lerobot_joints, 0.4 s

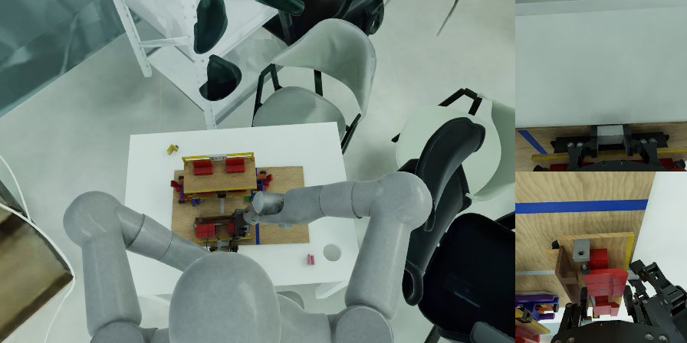R joints 93 25 -126 -100 -107 -27 -12, 350 25 74, 2 45 -89, -100 2 -1, 43. L joints -86 14 135 -117 37 33 -60, 299 61 24, 43 0 -90, 1 100 0, 30. Camera 18 -35 1278, 40 -2 -92, -7 -100 -1
{"right_j1.pos": 93.4, "right_j2.pos": 24.7, "right_j3.pos": -125.9, "right_j4.pos": -99.6, "right_j5.pos": -106.6, "right_j6.pos": -27.1, "right_j7.pos": -12.4, "right_grip.pos": 61, "left_j1.pos": -86.1, "left_j2.pos": 13.5, "left_j3.pos": 135.2, "left_j4.pos": -117.4, "left_j5.pos": 37.0, "left_j6.pos": 33.5, "left_j7.pos": -59.8, "left_grip.pos": 42}

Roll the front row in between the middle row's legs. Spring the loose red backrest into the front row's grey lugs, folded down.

{"right_j1.pos": 92.0, "right_j2.pos": 26.0, "right_j3.pos": -126.6, "right_j4.pos": -98.6, "right_j5.pos": -109.0, "right_j6.pos": -22.4, "right_j7.pos": -13.7, "right_grip.pos": 0, "left_j1.pos": -86.1, "left_j2.pos": 13.5, "left_j3.pos": 135.2, "left_j4.pos": -117.4, "left_j5.pos": 37.0, "left_j6.pos": 33.5, "left_j7.pos": -59.9, "left_grip.pos": 0}
